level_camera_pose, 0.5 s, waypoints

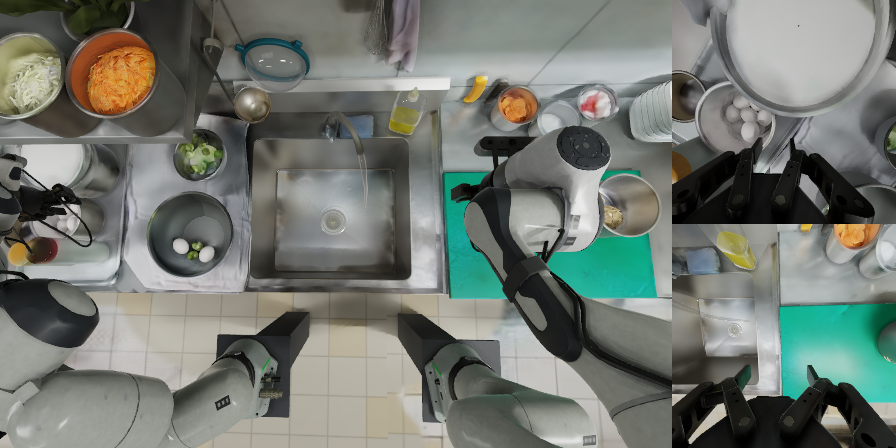R 304 777 154, -1 100 0, 100 1 -1, 88. L -797 860 161, 0 100 7, 83 -4 56, 47. Camera 1018, -5 99 12, 100 5 0
R576694289499600500600501499088 L301715290500600507583496556047

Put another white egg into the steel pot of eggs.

L357715275484599504582512556060
